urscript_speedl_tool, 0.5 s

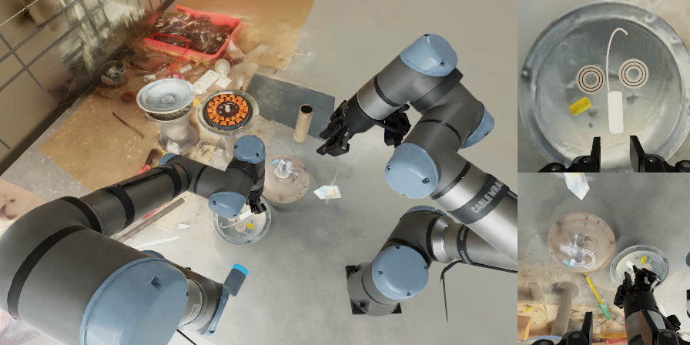R 164 610 455, -39 91 10, -25 0 -97, 45. L -14 908 427, 0 100 0, -51 1 86, 29. Camera 973, 1 85 52, 100 -1 0

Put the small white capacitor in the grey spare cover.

speedl(in_tool([0.000, 0.000, 0.000, 0.00, 0.00, 0.00]), a=5) # right
rq_move(124) # right
speedl(in_tool([0.000, 0.000, -0.144, 0.00, 0.00, 0.00]), a=5) # left
rq_move(172) # left
